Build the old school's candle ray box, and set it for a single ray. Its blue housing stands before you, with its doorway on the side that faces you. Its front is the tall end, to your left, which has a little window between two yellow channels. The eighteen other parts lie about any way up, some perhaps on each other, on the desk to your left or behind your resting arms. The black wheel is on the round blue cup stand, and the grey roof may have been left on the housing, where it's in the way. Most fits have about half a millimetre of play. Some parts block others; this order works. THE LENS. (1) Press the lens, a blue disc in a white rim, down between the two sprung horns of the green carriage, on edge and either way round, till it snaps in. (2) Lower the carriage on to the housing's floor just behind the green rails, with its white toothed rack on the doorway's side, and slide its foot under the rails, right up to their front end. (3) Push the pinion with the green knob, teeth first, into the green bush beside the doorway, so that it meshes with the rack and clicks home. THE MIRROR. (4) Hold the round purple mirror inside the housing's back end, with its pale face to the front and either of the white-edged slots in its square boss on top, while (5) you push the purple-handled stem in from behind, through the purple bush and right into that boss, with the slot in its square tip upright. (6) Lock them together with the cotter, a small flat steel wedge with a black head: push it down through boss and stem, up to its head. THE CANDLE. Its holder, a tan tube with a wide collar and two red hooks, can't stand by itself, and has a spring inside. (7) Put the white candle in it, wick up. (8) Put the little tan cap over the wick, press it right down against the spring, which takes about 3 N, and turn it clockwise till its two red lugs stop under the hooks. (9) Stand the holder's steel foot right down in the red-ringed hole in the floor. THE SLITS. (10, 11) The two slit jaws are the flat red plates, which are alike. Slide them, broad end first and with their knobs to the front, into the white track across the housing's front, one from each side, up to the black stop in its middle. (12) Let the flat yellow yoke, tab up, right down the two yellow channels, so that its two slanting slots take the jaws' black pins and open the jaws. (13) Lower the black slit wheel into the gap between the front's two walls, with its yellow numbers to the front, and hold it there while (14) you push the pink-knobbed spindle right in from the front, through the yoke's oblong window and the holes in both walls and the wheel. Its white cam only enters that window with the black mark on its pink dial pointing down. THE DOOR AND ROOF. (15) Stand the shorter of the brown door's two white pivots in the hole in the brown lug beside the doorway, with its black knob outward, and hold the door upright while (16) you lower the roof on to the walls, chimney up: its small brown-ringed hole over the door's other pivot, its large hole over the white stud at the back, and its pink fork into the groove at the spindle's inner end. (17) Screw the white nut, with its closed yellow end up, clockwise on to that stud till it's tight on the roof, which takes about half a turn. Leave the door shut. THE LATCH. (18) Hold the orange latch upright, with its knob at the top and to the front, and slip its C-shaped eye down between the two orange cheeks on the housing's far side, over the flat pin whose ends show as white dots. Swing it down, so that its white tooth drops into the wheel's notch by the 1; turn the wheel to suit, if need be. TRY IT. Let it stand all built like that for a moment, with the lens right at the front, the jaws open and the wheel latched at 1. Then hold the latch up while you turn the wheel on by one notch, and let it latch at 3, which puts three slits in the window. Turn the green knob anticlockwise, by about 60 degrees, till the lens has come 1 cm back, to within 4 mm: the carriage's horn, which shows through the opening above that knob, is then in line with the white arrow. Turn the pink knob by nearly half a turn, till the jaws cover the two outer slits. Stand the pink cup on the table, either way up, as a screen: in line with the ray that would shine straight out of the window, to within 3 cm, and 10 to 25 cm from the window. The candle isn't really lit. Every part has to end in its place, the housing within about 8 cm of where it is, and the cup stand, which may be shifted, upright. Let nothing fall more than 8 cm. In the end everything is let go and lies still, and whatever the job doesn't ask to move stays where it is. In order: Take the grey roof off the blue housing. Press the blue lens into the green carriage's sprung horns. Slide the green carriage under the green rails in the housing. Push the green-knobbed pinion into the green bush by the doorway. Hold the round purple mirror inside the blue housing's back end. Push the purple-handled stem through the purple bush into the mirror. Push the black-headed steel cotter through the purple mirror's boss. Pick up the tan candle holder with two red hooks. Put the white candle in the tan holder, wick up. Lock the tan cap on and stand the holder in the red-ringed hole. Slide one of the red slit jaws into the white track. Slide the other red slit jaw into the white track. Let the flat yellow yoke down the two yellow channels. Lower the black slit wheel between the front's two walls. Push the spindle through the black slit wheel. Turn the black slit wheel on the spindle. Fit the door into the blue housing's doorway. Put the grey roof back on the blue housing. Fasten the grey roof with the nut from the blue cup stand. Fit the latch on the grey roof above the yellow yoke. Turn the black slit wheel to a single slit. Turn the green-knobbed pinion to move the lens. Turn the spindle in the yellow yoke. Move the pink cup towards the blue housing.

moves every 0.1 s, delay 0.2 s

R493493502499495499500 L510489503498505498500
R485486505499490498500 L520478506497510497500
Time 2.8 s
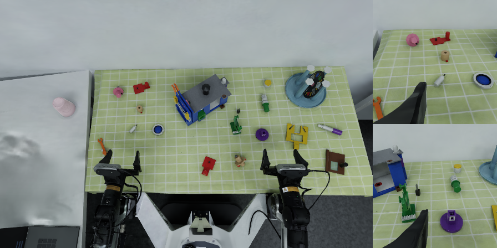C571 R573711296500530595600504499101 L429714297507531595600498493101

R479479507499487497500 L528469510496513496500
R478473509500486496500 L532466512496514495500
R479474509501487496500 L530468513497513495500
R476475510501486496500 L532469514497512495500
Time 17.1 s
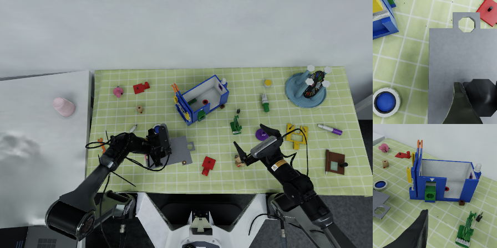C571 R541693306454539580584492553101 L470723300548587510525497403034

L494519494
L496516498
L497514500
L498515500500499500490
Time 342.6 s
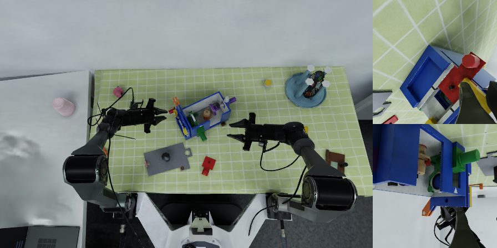C571 R529715316417550522476504403033 L465725340568565534526436572021

L501488506518514514500
L501487506519514514500
L501487506519515514500
L502486506519515514500
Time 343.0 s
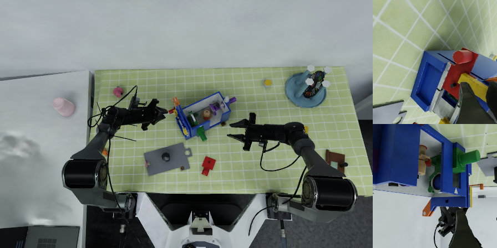C571 R529715316417550522476504403033 L466722339565568534546429554021

L502485506519515514500
L503484506519515513500
L504483505519515513500
L505482505519515513500
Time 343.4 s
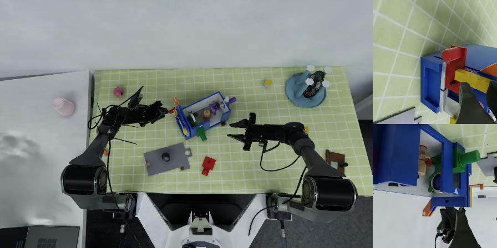C571 R529715316417550522476504403033 L467718339563570535563429531021

L506481505519515513500
L507480505519515512500
L508478503519515512500
L510477503519515512500
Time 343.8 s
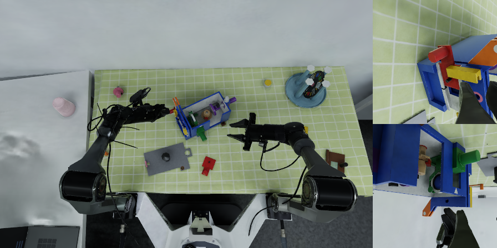C571 R529715316417550522476504403033 L469714338561571535574433507021

L512475501519516511500
L514474499519516510500
L519471495518517509500
L523469491518517509500
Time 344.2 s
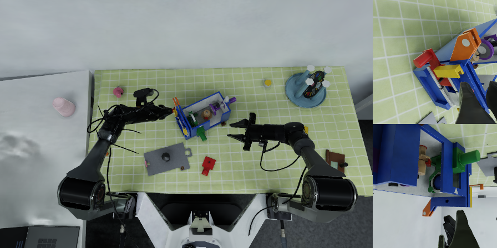C571 R529715316417550522476504403033 L472708336559572536580443482021

L526471489517518508500
L527473487516519508500
L528481489514519509500
L528487490513519510500
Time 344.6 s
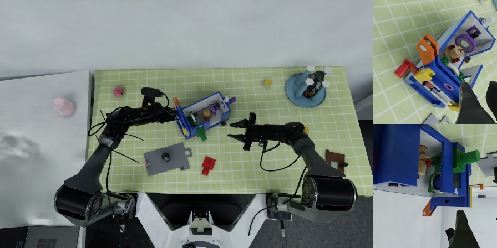C571 R529715316417550522476504403033 L479700331560571536578455457021

L528497495512519512500
L529505499512519512500
L529516503510518513500
L530523505509518514500
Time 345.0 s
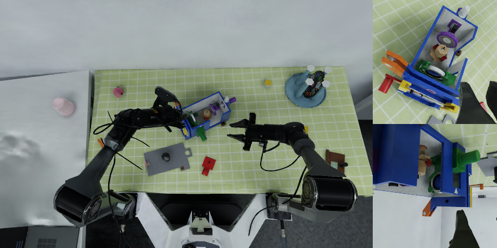C571 R529715316417550522476504403033 L488697327560573532571470436021

L529528509509517514500
L527529510509515512500
L522524510508512509500
L519519510507509507500
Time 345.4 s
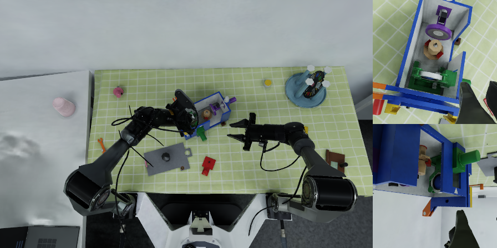C571 R529715316417550522476504403033 L496707326553581524559485420021

L516515510506507505500
L515512509506506503500
L513510509505505502500
L512507508505504502500
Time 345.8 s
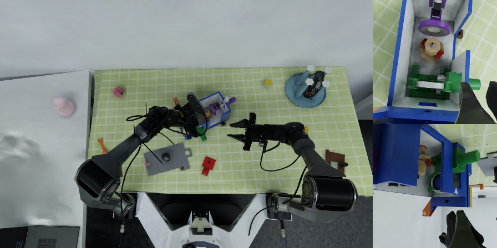C571 R529715316417550522476504403033 L500715326548585521551493414021

L511505508505504501500
L511504508505503501500
L511504508505503500500
L511504508504503500500
